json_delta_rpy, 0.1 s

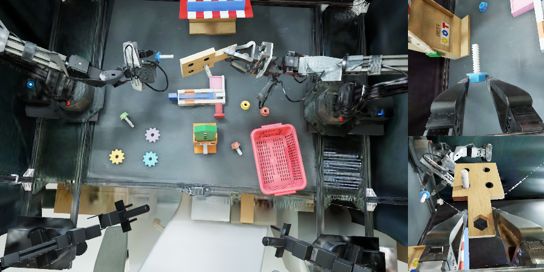R 46 -61 318, 4 100 6, -2 -6 100, 38. L 114 169 134, 59 -59 -55, -74 -12 -66, 25. Camera -311 -21 1048, 18 1 -98, 6 -100 0

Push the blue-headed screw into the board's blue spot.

{"right": {"grip": 0.35}, "left": {"position": {"x": -3.5, "y": -11.8, "z": 8.7}, "rotation": {"roll": 0.6, "pitch": -0.6, "yaw": -6.3}, "grip": 0.20}}
